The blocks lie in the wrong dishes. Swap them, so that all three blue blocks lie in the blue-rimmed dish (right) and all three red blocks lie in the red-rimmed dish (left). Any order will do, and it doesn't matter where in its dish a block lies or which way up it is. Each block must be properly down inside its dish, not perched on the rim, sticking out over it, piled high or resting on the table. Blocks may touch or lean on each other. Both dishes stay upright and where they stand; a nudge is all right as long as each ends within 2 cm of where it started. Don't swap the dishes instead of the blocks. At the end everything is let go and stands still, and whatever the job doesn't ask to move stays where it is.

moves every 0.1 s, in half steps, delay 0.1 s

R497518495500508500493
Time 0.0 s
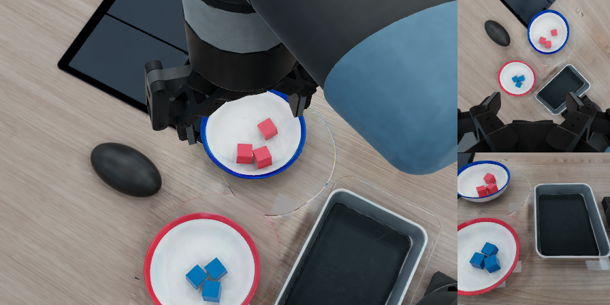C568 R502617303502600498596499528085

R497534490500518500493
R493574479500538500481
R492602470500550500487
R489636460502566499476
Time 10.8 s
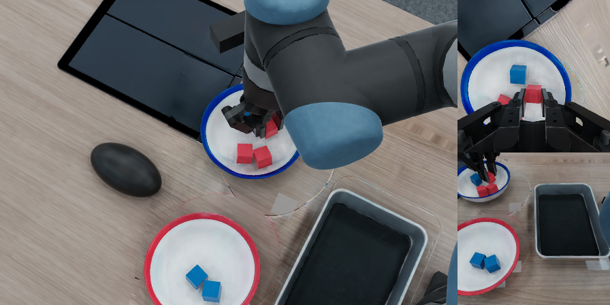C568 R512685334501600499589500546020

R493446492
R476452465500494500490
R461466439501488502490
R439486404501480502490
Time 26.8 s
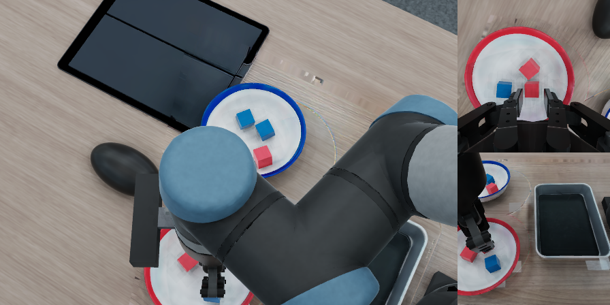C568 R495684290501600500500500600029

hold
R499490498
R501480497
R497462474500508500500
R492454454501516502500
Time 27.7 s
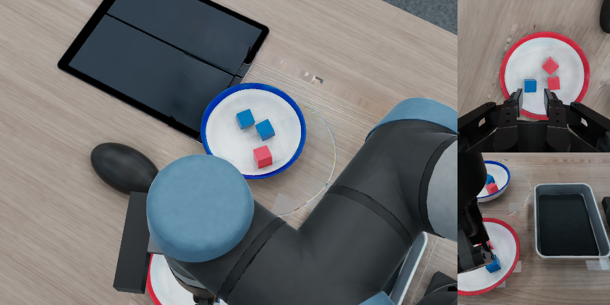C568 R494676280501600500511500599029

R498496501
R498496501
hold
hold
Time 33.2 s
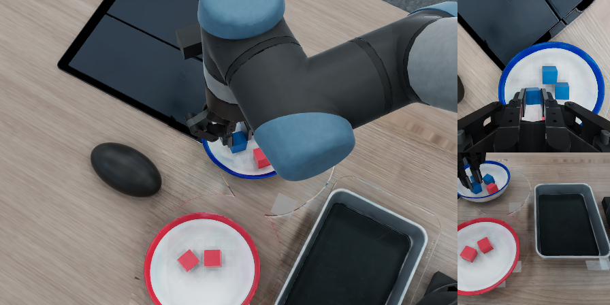C568 R502684330500600500593500538023

R501504497500500500507
R501502497
R501502497
hold
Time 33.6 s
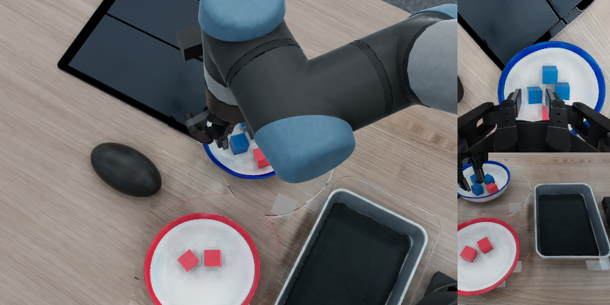C568 R502685330500600500593500538033

hold
R501490497
R502478499
R521462488500496500500
R537452479500492500500
R545458475500488500500
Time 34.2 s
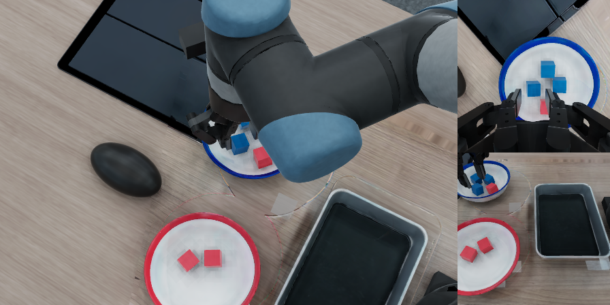C568 R504681328500600499592500539033

R542470476500490500500
R527488487500494500500
R511494496
hold
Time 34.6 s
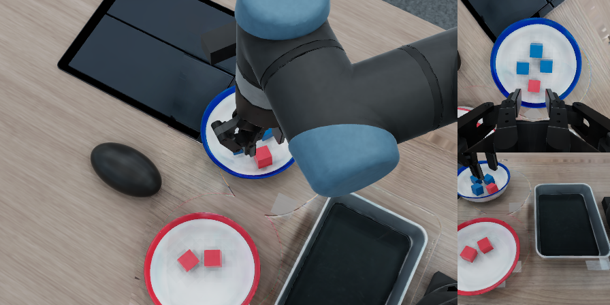C568 R510676324500600500590500544033

hold
R501512502500510500500
R501526502500518500500
R501540502500520500500
R501546502500514500500
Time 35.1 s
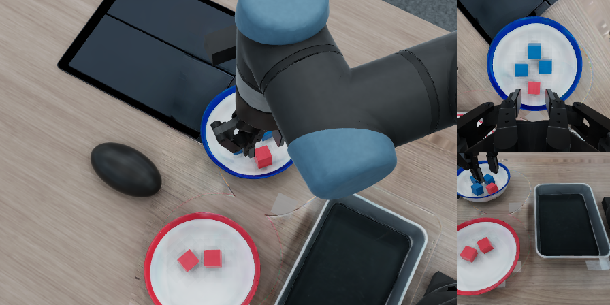C568 R510679324500600500593500538033

R502542499500506500500
R502534499
R502520499
R501514502
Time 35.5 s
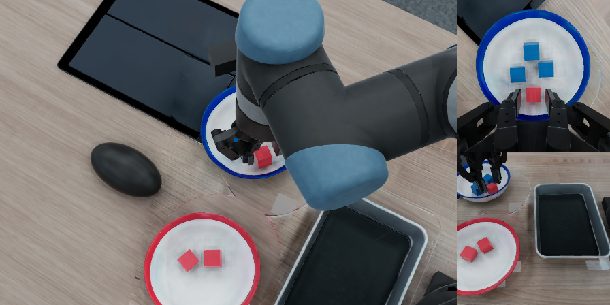C568 R510685324500600500594500534033

R501506502500500500492
R501502502500500500492
R502496499500500500467
R502492499500500500475
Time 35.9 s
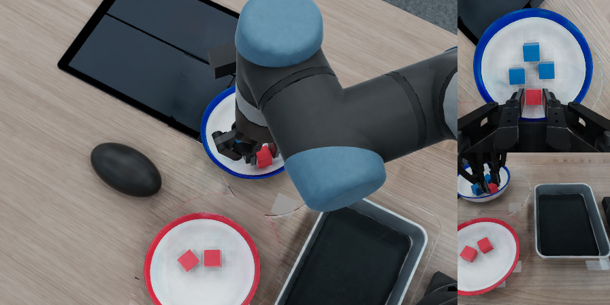C568 R510686324500600500594500534024

R500492500500500500477
R501496502500502500481
R499498503500502500481
R501498502500500500481
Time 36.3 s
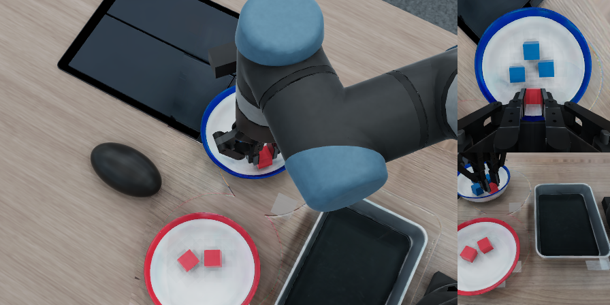C568 R510686324500600500594500534019

hold
R501486502
R499476503
R496458497
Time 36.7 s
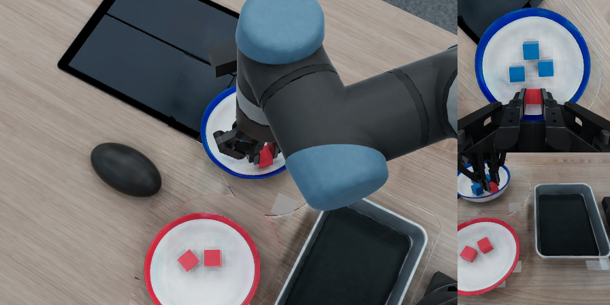C568 R510684324500600499594500534019

R495448491
R482454464500502500490
R472468442500504500490
R458486409500506500490
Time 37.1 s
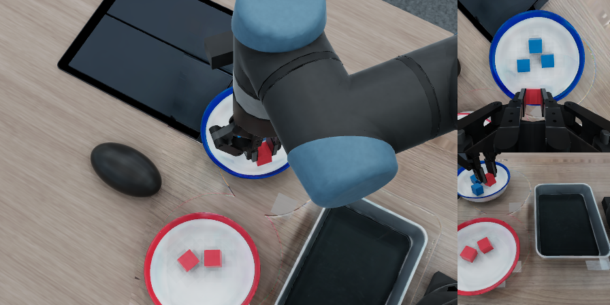C568 R509677320501600499594500533019

R453494391502508499490
R447500376500508500490
R446500375500508500490
R449500382
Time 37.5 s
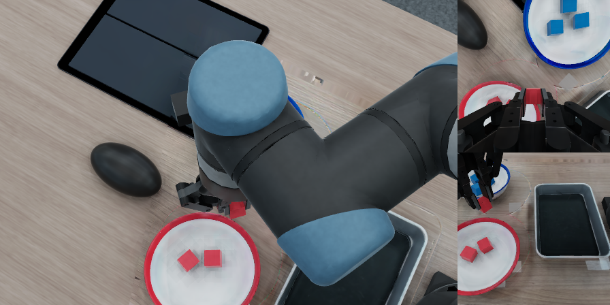C568 R500675301501600500596500529019

R453500391500506500490
R467500420
R476500445
R488500475
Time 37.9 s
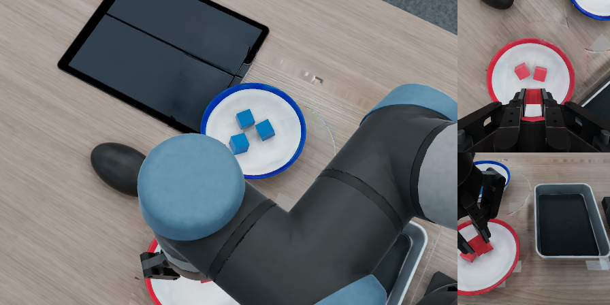C568 R492676283501600499597500525019

R492500491
hold
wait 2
R498512501
R498524501
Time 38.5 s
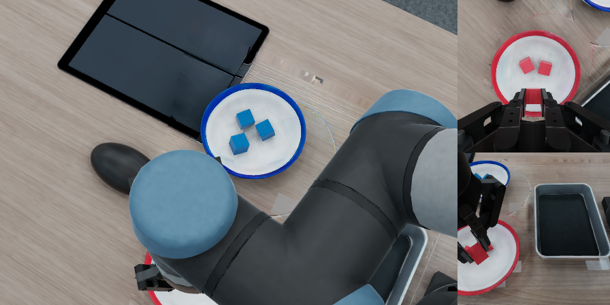C568 R491676281501600499597500526019

R500538500
R500544500
R501542497
R503534496
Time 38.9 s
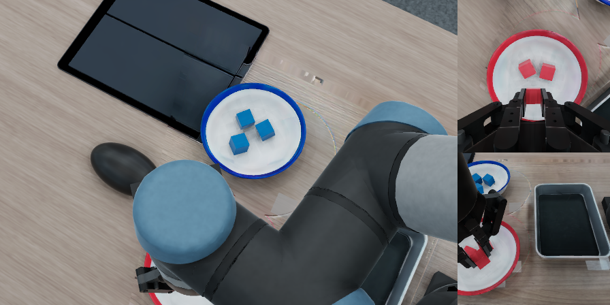C568 R491682281500600500597500526019

R503520496
R503514498
R503508498500502500514
R503506498500502500509
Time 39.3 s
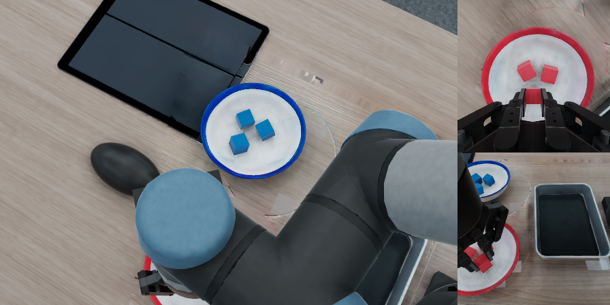C568 R491685281500600500597500526019

R503504498500500500509
R503502498
hold
hold
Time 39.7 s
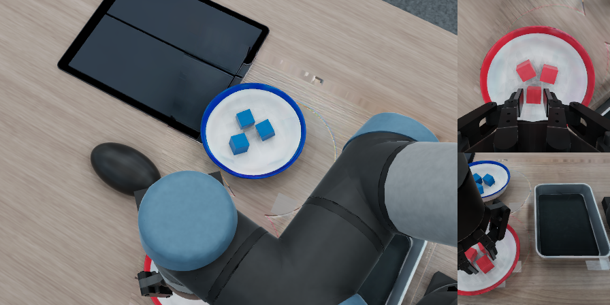C568 R491686281500600500597500525028

hold
R500480500
R500460500
R498422501500500500526
R498398501500500500526
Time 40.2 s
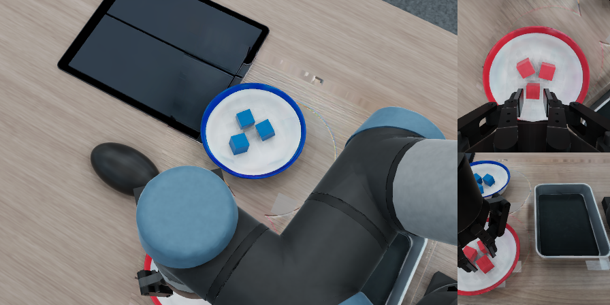C568 R491682280501600499597500525028

R497380502500500500540
R498382501501500502540
R497410502501500502531
R498436501501500502518
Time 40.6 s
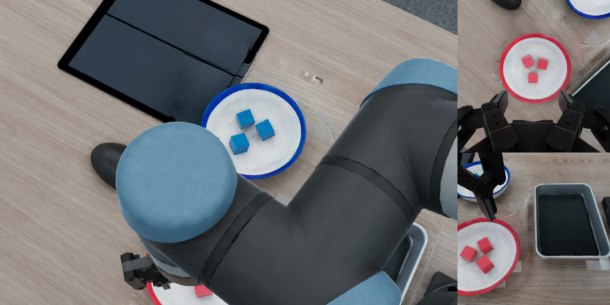C568 R491662280501600499597499525073

R498470501500500500505
R498484501
R497496502
R497496502
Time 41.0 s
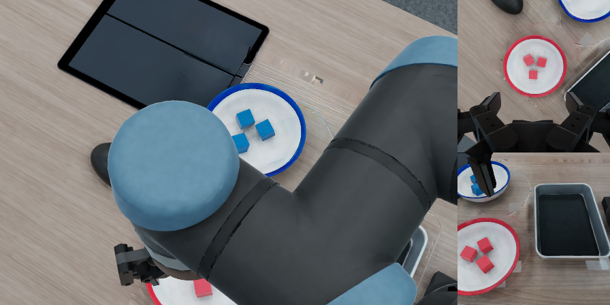C568 R491656280501600499597499525085

R498496501
R498496501
hold
hold
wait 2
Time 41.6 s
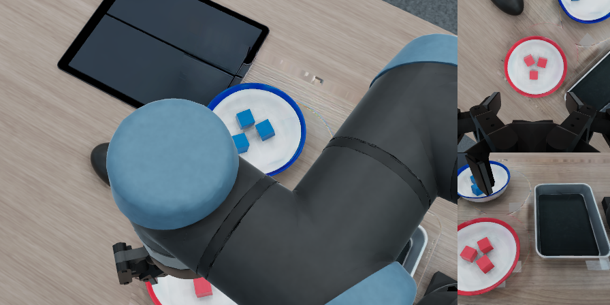C568 R491656281500600499597500525085

hold
hold
hold
hold
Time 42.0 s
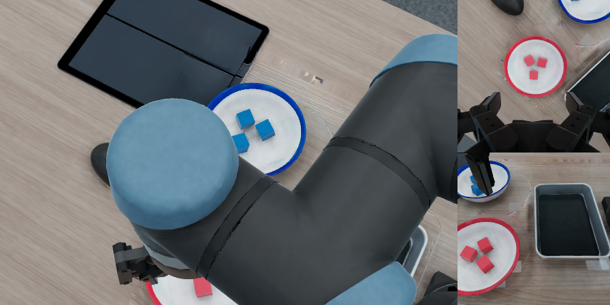C568 R491656281500600499597500525085

hold
hold
hold
hold
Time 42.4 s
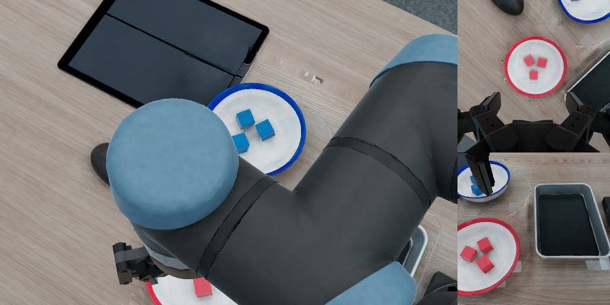C568 R491656281500600499597500525085

hold
hold
hold
hold
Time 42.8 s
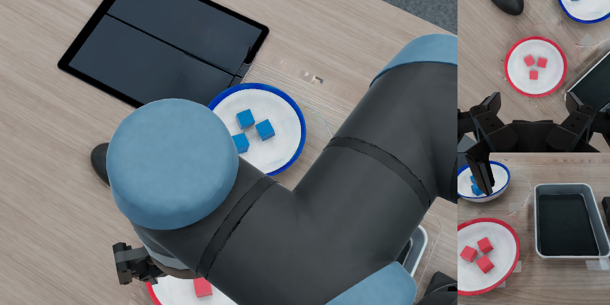C568 R491656281501600499597500525085

done
